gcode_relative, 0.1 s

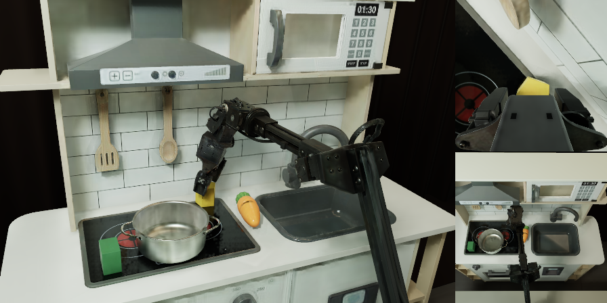R 450 66 49, 25 19 -95, 72 -69 6, 50. Camera -203 329 391, 84 -39 -37, -41 -91 3

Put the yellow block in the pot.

G91 G1 X0.6 Y0.1 Z-4.2 A-0.1 B0.6 C0.1 S26.0
